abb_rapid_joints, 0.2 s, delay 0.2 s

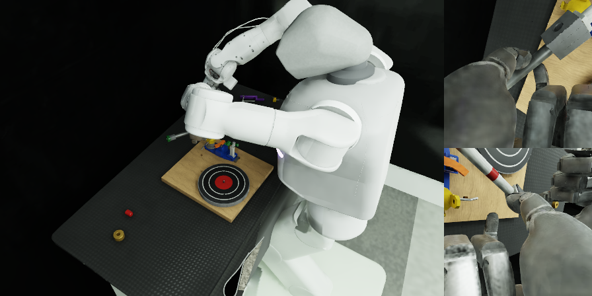R joints 121 -14 -54 73 -5 21 -21, 480 -26 218, -51 46 -72, -71 25 66, 21, tips -41 -81 195, -38 -108 194, -21 -77 97, -3 -80 91, 17 -87 79. L joints 111 -22 -34 84 75 -59 -25, 497 51 199, 45 -61 -65, -57 37 -74, 10, tips -40 91 190, -39 107 190, -20 80 101, 0 82 92, 19 85 84. Camera -75 837 1086, 35 -61 -71, -86 -51 1
T_ROB_R: MoveAbsJ [120.8,-13.7,-53.9,73.4,-5.4,21.4,-21.5], vmax, fine, tool0;
T_ROB_R: g_MoveTo 21.3;
T_ROB_R: Set_thumb [-41.5,-81.4,194.9];
T_ROB_R: Set_index [-37.8,-108.4,193.8];
T_ROB_R: Set_middle [-21.4,-76.6,97.0];
T_ROB_R: Set_ring [-2.9,-80.1,91.3];
T_ROB_R: Set_little [17.1,-86.7,79.3];
T_ROB_L: MoveAbsJ [110.8,-22.3,-34.0,83.8,75.0,-58.5,-24.7], vmax, fine, tool0;
T_ROB_L: g_MoveTo 9.8;
T_ROB_L: Set_thumb [-39.9,91.0,190.1];
T_ROB_L: Set_index [-39.3,107.0,190.5];
T_ROB_L: Set_middle [-20.3,79.7,100.5];
T_ROB_L: Set_ring [0.0,81.8,91.5];
T_ROB_L: Set_little [18.9,85.5,83.9];

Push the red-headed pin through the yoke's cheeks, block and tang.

T_ROB_R: MoveAbsJ [110.9,-24.9,-51.5,67.0,10.1,17.8,-18.4], vmax, fine, tool0;
T_ROB_R: g_MoveTo 20.0;
T_ROB_R: Set_thumb [-41.6,-81.2,195.0];
T_ROB_R: Set_index [-37.6,-107.9,193.5];
T_ROB_L: g_MoveTo 0.0;
